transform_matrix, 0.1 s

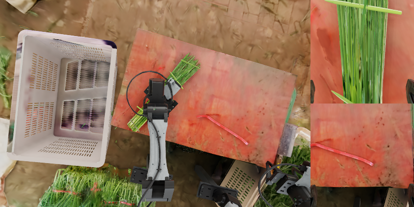R 270 -225 317, 49 1 -87, 0 -100 -1, 98. L 432 239 99, 33 -17 -93, -47 -88 0, 98. Camera 387 312 953, -1 -6 -100, 25 -97 5
right matrix: 0.873 0.004 0.489 0.270 0.000 -1.000 0.009 -0.225 0.489 -0.007 -0.872 0.317; gripper: 0.098
left matrix: 0.819 -0.471 0.327 0.432 -0.438 -0.882 -0.173 0.239 0.370 -0.002 -0.929 0.099; gripper: 0.098

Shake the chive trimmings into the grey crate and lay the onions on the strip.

left matrix: 0.819 -0.477 0.319 0.438 -0.443 -0.879 -0.176 0.235 0.364 0.003 -0.931 0.076
